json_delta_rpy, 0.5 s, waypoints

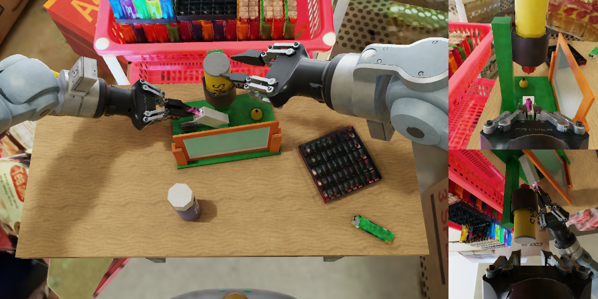R 471 -17 800, 44 75 -50, -86 51 1, 33. L 490 68 607, 11 -81 -57, -99 -13 -1, 9. Camera 136 -29 1364, 34 4 -94, -1 -100 -4

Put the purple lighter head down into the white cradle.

{"right": {"position": {"x": -0.1, "y": 0.0, "z": 0.0}, "rotation": {"roll": 0.3, "pitch": 0.3, "yaw": 0.0}, "grip": 0.33}, "left": {"position": {"x": 0.6, "y": -4.4, "z": -5.5}, "rotation": {"roll": 0.2, "pitch": 0.0, "yaw": 0.0}, "grip": 0.00}}
